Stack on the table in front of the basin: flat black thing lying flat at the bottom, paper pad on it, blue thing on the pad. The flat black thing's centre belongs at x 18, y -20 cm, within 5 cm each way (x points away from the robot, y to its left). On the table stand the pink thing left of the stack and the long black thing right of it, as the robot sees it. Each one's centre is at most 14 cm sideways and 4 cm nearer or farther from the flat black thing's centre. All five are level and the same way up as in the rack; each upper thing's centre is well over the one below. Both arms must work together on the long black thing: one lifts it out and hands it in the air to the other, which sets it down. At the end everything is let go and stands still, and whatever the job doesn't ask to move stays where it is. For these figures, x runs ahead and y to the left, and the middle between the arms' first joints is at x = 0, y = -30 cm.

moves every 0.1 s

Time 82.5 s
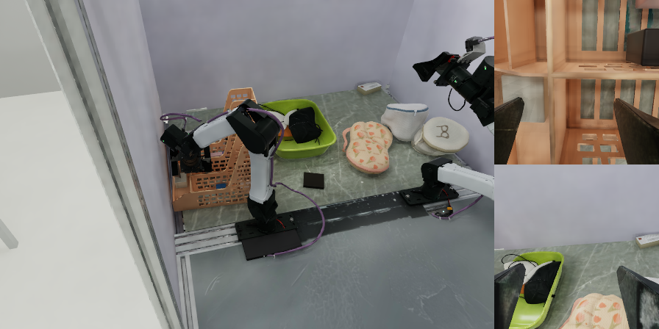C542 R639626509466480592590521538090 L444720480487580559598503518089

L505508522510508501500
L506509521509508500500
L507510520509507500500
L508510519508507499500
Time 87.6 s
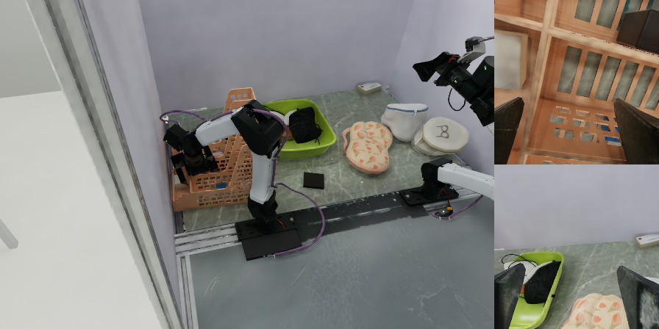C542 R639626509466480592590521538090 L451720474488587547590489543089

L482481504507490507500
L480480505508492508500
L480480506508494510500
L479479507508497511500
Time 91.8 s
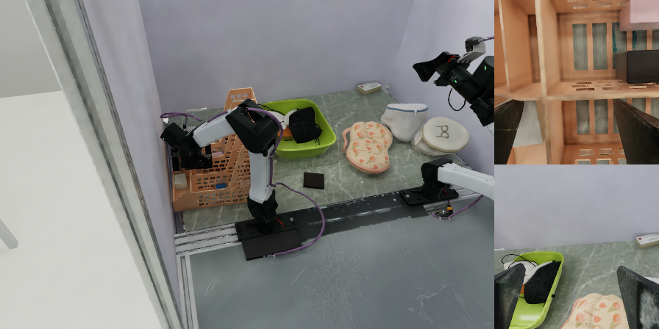C542 R639626509466480592590521538090 L445718485491575566599501513089

L500503504
L501502503
L501502502
L502503501
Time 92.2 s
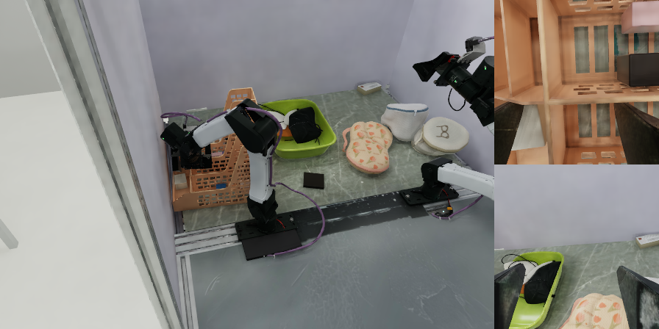C542 R639626509466480592590521538090 L445718486490574566599502512089

L502503501
L502503500
L502503500
L502503499
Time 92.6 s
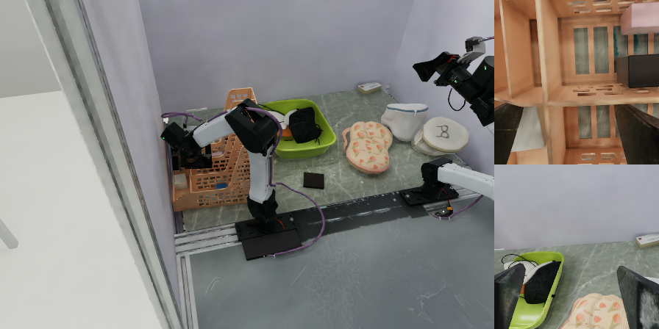C542 R639626509466480592590521538090 L445718486490574566599502512089

L501503499
L501502499
hold
hold
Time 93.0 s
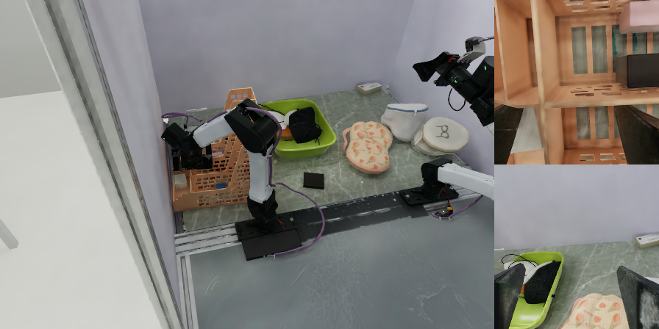C542 R639626509466480592590521538090 L445719486491574566599502512089

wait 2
L499501500
L499502500
L498503500
L498505500
L498505500
L498505500
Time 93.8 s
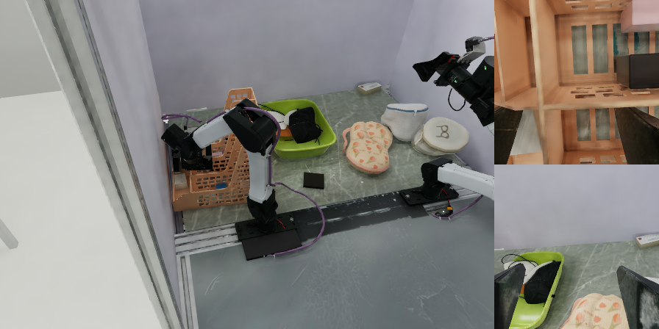C542 R639626509466480592590521538090 L445720486491575566599502512089

L497504499500499500500
L496505497500498500500
L496505497
L497504496
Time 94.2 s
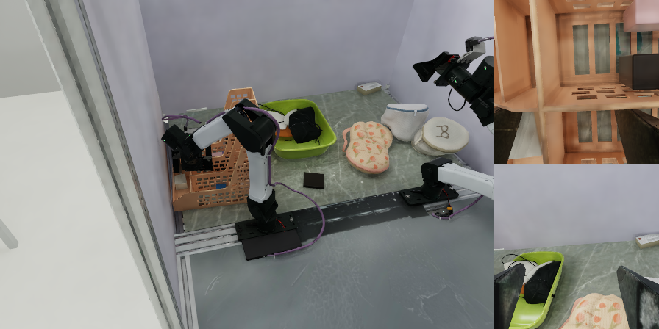C542 R639626509466480592590521538090 L445721486490575566599503512089

L498503497
L498502498
L499502498
L499502498
L499502498
L499502498
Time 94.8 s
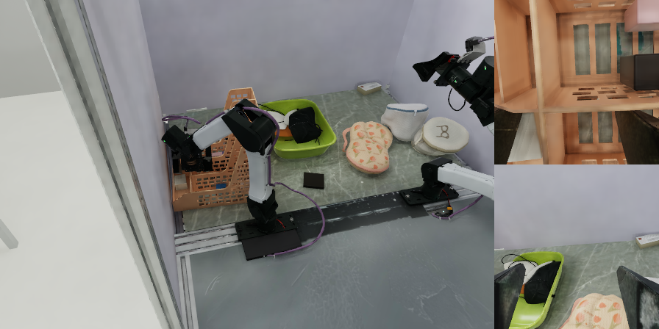C542 R639626509466480592590521538090 L445722486490575566599503512089

L499501498
L500500498
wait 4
L503500500
L504500500499501499500
L504500499497500499500
L504500497495500498500
